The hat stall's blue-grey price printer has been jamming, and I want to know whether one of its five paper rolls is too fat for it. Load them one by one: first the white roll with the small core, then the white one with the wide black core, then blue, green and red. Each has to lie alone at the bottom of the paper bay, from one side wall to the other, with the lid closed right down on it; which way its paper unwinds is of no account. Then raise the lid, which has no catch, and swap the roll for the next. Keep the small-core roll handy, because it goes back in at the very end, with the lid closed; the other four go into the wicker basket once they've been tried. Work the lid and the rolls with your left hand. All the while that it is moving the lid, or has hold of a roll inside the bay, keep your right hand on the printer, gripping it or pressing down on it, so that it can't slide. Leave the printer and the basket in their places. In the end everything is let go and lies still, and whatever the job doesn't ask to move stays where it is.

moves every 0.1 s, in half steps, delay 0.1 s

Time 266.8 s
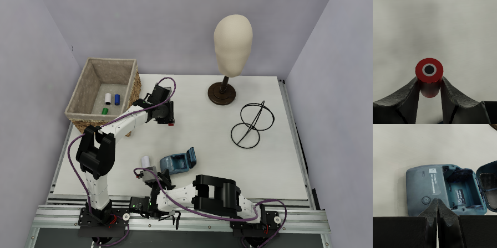C559 R477731334505520598590456504000 L481725387530585544595472488026

R513582487466500493500 L512454392468490499490
R513582487466500493500 L510456389466490498490
R513582487466500493500 L510456389465490500490
R513582487466500493500 L508456388465490500490
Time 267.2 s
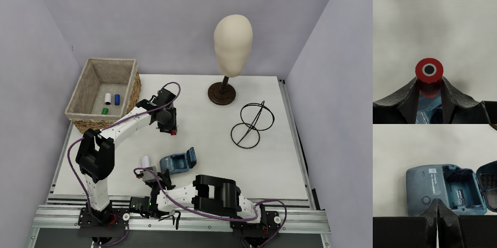C559 R477731334505520598590456504000 L484723374529590532596471495026

R513582487466500493500 L508458388467490501490
R513582487466500493500 L505458385467490501490
R513582487466500493500 L503458384465490500490
R513582487466500493500 L500462382462490500490
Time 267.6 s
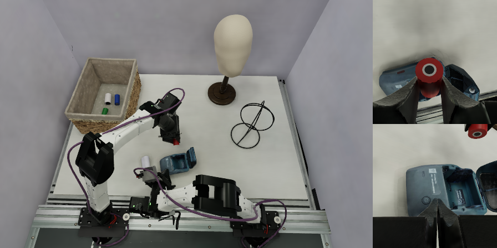C559 R477731334505520598590456504000 L487720359527595517596472504026

R513582487466500493500 L497466383460490501490
R513582487466500493500 L492474410468492502490
R513582487466500493500 L493488420467494501490
R513582487466500493500 L494500430464494501490
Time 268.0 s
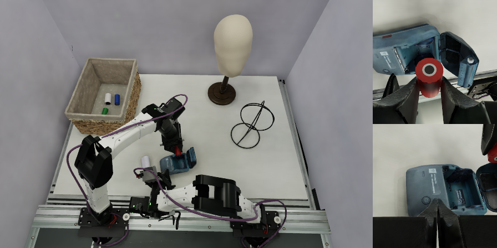C559 R477731334505520598590456504000 L490718347527596504595472511026

R513582487466500493500 L497516444469494500490
R513582487466500493500 L497530456477496502490
R513582487466500493500 L495542466482498506490
R513582487466500493500 L495548474487500506490
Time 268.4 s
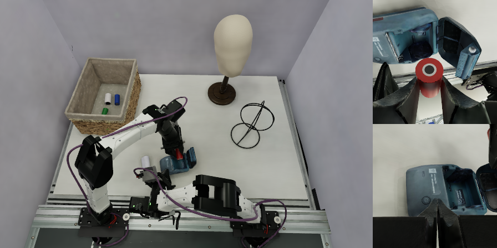C559 R477731334505520598590456504000 L491719344529596497594471516026

R513582487466500493500 L498542480490500505490
R513582487466500493500 L497538482491500504490
R513582487466500493500 L497532482491500504490
R513582487466500493500 L495534481491502504490
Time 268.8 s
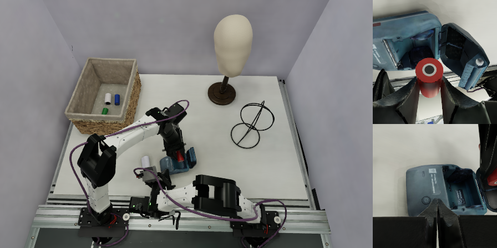C559 R477731334505520598590456504000 L492723343529596496594472517026

R513582487466500493500 L494534480492502505490
R513582487466500493500 L492534479492502505490
R513582487466500493500 L490528478492502505490
R513582487466500493500 L489522479491500506490
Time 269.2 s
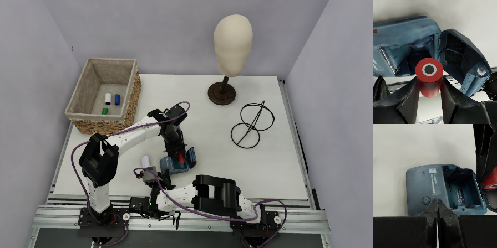C559 R477731334505520598590456504000 L493726343530595496594471517026

R513582487466500493500 L489518479491500506490
R513582487466500493500 L488516478491500506490
R513582487466500493500 L488516478491502506490
R513582487466500493500 L487514480491502506490
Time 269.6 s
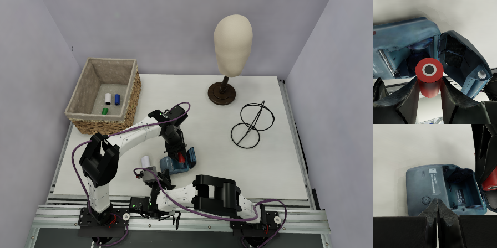C559 R477731334505520598590456504000 L493726343530595496594472517026

R513582487466500493500 L487514480492502505490
R513582487466500493500 L489510484492502505490
R513582487466500493500 L490506486493502503490
R513582487466500493500 L495500492
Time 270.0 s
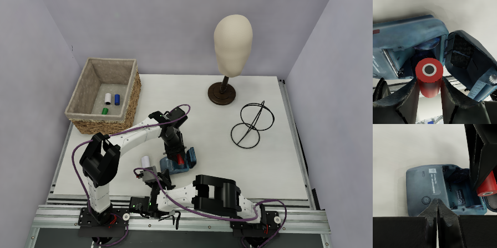C559 R477731334505520598590456504000 L492728342528596493595474518026

R513582487466500493500 L498498496
R513582487466500493500
R513582487466500493500
R513582487466500493500
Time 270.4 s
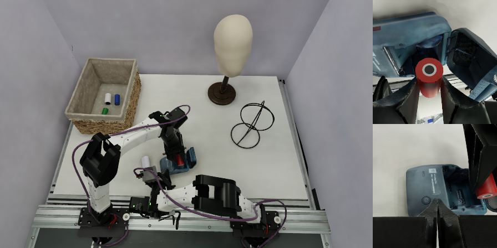C559 R477731334505520598590456504000 L491728341527596492595474518026

R513582487466500493500
R513582487466500493500
R513582487466500493500 L499514502498500503490
R513582487466500493500 L496528500496500507490
R513582487466500493500 L497540498492500509490
R513582487466500493500 L497542498492500509490
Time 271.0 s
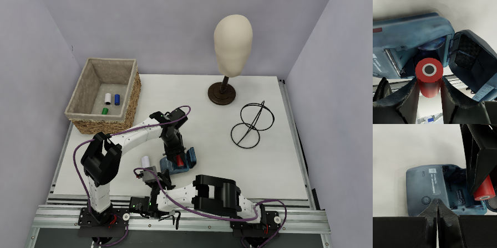C559 R477731334505520598590456504000 L491731340525596489596477518026

R513582487466500493500 L497534498493500507490
R513582487466500493500 L500524500
R513582487466500493500 L503520502
R513582487466500493500 L505520503
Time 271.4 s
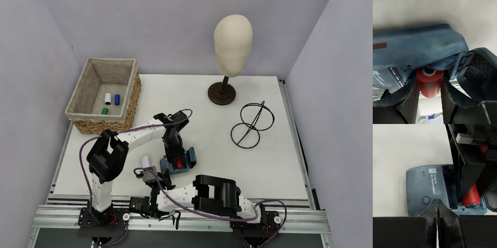C559 R477731334505520598590456504000 L490735340522597486596481519026

R513582487466500493500 L507522504
R513582487466500493500 L507524504
R513582487466500493500 L507520504
R513582487466500493500 L507514504
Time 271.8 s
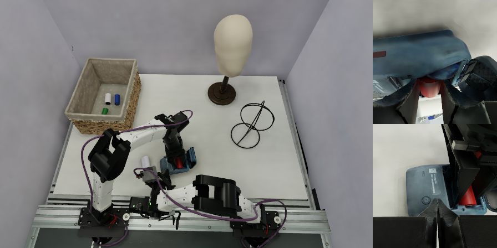C559 R477731334505520598590456504000 L491738340521597485596482519026

R513582487466500493500 L505510503
R513582487466500493500 L505508503
R513582487466500493500 L504506500
R513582487466500493500 L504506500
